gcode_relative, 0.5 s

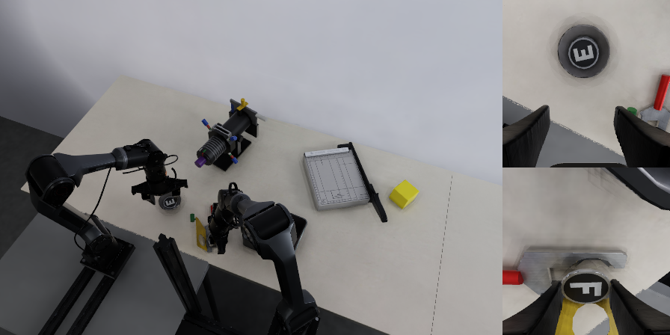R 166 18 29, -12 25 -96, -87 -50 -2, 45. L 195 195 119, 0 0 -100, 49 -87 0, 62. Camera -275 -278 1154, 54 21 -82, 36 -93 0

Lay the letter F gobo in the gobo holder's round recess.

T1 G91 G1 X0.2 Y0.3 Z0.0 A0.0 B0.0 C0.0 S0.0
T2 G91 G1 X0.0 Y0.0 Z0.0 A0.0 B0.0 C0.0 S62.1
